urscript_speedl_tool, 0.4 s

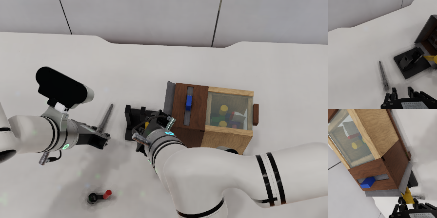R -34 641 290, -24 76 60, -51 43 -75, 19. L -142 698 297, 25 89 38, 86 -3 -51, 29. Camera 776, 0 89 46, 100 0 0

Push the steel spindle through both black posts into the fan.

speedl(in_tool([0.005, -0.017, 0.055, 0.14, 0.19, 0.14]), a=5) # right
rq_move(226) # right
speedl(in_tool([-0.008, -0.045, 0.029, 0.18, -0.01, -0.30]), a=5) # left
rq_move(136) # left
